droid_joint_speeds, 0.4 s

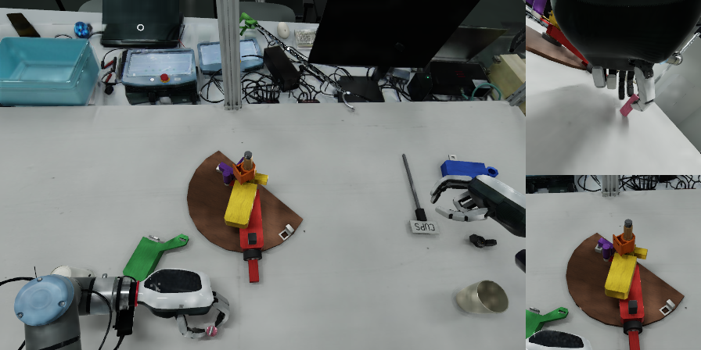R joints 40 -116 127 -193 -66 -37, 460 -506 226, 16 97 -19, 95 -21 -24, 38, tips -29 109 192, -30 162 193, -52 159 185, -19 106 114, -62 116 85. L joints -20 -107 -105 3 105 89, 226 54 48, -84 -47 -28, -48 88 -1, 21, tips -66 -109 174, -63 -151 176, -84 -159 173, -37 -102 119, -79 -117 77. Camera 186 -29 844, 50 -7 -86, -6 -100 5

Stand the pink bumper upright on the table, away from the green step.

[0.00, 0.00, 0.00, 0.00, 0.00, 0.00, 0.62, 0.000, 0.000, 0.000, 0.000, 0.000, 0.000, 0.000, 0.000, 0.000, 0.000, 0.000, 0.000, 0.000, 0.000, 0.000, 0.00, 0.00, -0.01, 0.01, 0.00, 0.00, 0.57, -0.001, 0.007, 0.004, -0.002, -0.011, 0.006, 0.000, 0.000, 0.000, 0.000, 0.000, 0.000, 0.000, 0.000, 0.000]
